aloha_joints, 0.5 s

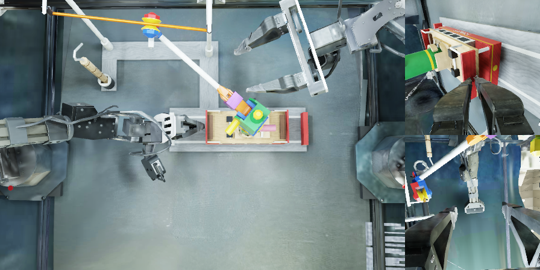R joints -45 -10 17 -112 -60 -83, 147 -57 342, -26 88 -39, -96 -27 3, 57. L joints 16 8 48 31 -26 70, 83 25 75, 1 -84 -54, -1 54 -84, 0. Camera -3 4 857, 8 2 -100, 1 -100 -2
[0.278, 0.139, 0.833, 0.535, -0.452, 1.217, 0.00, -0.782, -0.182, 0.295, -1.950, -1.050, -1.451, 0.99]

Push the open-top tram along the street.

[0.266, 0.177, 0.776, 0.536, -0.434, 1.205, 0.00, -0.782, -0.182, 0.295, -1.950, -1.050, -1.451, 0.99]
